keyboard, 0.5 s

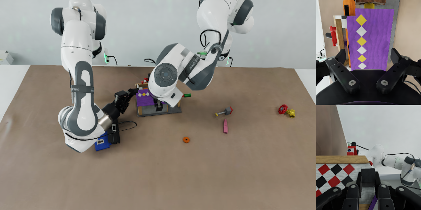R -104 731 618, 58 -2 82, -1 -100 -1, 23. L 10 719 593, -7 87 48, 14 49 -86, 87. Camera 853, 2 80 60, 100 -3 0

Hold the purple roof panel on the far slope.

R> a7 s2 z15 L> d31 r32 s23 k1 e10 j5
